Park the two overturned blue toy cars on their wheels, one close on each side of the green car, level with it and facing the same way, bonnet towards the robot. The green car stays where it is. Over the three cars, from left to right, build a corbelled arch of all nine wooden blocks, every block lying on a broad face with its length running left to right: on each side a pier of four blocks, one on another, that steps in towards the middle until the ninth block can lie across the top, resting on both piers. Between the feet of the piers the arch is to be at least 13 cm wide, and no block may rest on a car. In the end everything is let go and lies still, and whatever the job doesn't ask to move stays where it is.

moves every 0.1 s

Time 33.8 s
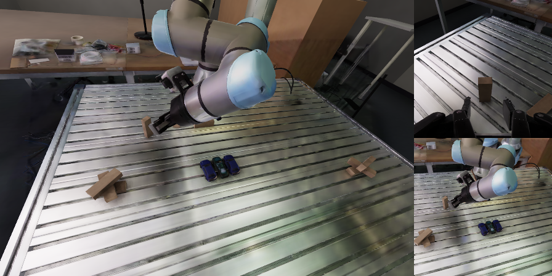C546 R471587338441571539555500584046

hold
R496505502
R492510505
R485519511
R480524514
R481523513
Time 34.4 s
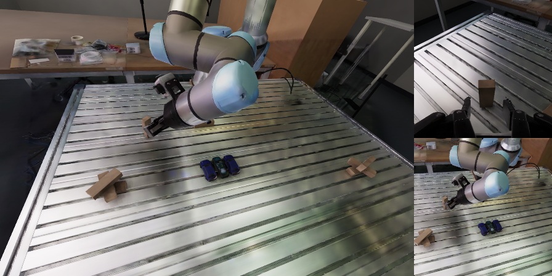C546 R466594341441571539555500584046

R484518511
R490512507
R492509506
R496506504
R497505504
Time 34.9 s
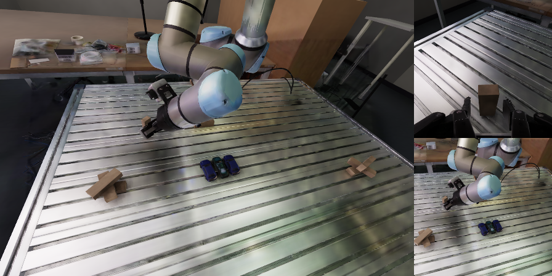C546 R462598344441571539555500584046

R499503502
R499501501
hold
hold
R499500501500499500460
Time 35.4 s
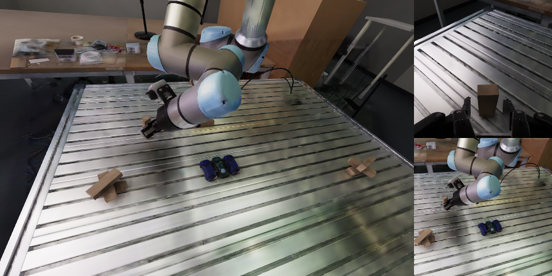C546 R461599344441570539554500584045

R499500501500498500460
R500499501500498500460
R500498500500499500471
R502491500499499499476
R503485499499499498476
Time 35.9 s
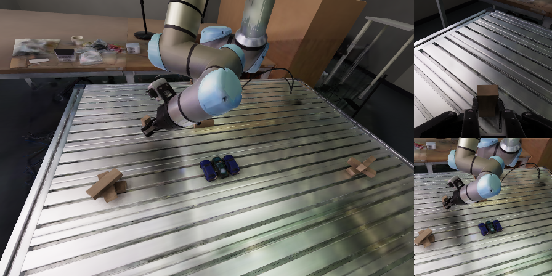C546 R462597345440571537553500585024

R518476497495494491476
R532472495491490484490
R550478492487484474490
R559489490486482470490
R563500490487480466490
